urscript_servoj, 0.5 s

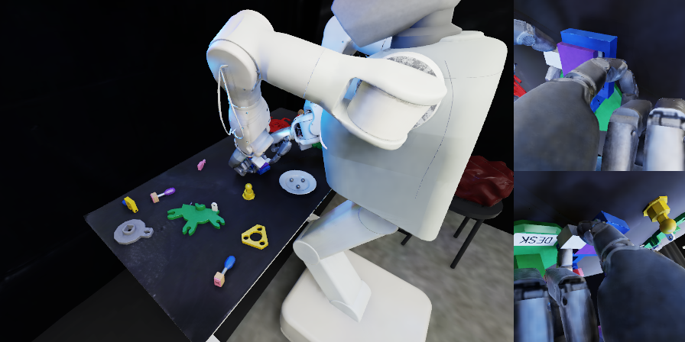R joints 107 -5 -62 105 -43 -58 -34, 399 14 52, 13 37 -92, -98 17 -7, 17, tips -44 -81 199, -43 -107 199, -26 -75 100, -5 -78 93, 13 -85 83. L joints 114 -16 -67 98 -10 -25 -18, 410 94 38, -23 -37 -90, 80 46 -40, 0, tips -36 91 188, -38 97 189, -25 77 99, -4 79 94, 15 84 84. Camera -80 660 622, 51 -60 -62, -77 -64 0
servoj([1.8744, -0.0901, -1.0840, 1.8305, -0.7496, -1.0117, -0.5904]) # right
rq_move(210) # right
set_thumb([-0.044, -0.081, 0.199]) # right
set_index([-0.043, -0.107, 0.199]) # right
set_middle([-0.026, -0.075, 0.100]) # right
set_ring([-0.005, -0.078, 0.093]) # right
set_little([0.013, -0.085, 0.083]) # right
servoj([1.9930, -0.2782, -1.1635, 1.7172, -0.1726, -0.4353, -0.3227]) # left
rq_move(255) # left
set_thumb([-0.036, 0.091, 0.188]) # left
set_index([-0.038, 0.097, 0.189]) # left
set_middle([-0.025, 0.077, 0.099]) # left
set_ring([-0.004, 0.079, 0.094]) # left
set_little([0.015, 0.084, 0.084]) # left

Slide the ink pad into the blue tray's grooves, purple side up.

servoj([1.8696, -0.0729, -1.0729, 1.8177, -0.7440, -1.0061, -0.6004]) # right
rq_move(255) # right
set_middle([-0.026, -0.076, 0.100]) # right
set_thumb([-0.036, 0.091, 0.189]) # left
